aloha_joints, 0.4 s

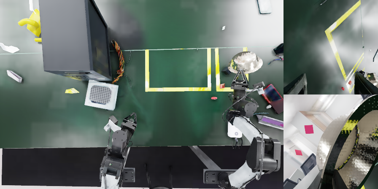R joints -5 136 69 76 -5 50, 599 -346 148, 99 1 16, 12 -65 -75, 11. L joints -12 75 50 -19 8 -83, 361 208 170, 67 -28 -68, 63 -26 73, 55. Camera 463 143 962, 2 2 -100, 0 -100 -2
[-0.214, 1.317, 0.880, -0.327, 0.138, -1.445, 0.56, -0.090, 2.379, 1.207, 1.326, -0.090, 0.879, 0.11]

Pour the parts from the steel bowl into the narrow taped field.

[-0.214, 1.317, 0.880, -0.327, 0.138, -1.445, 0.57, -0.076, 2.439, 1.227, 1.316, -0.100, 0.909, 0.00]
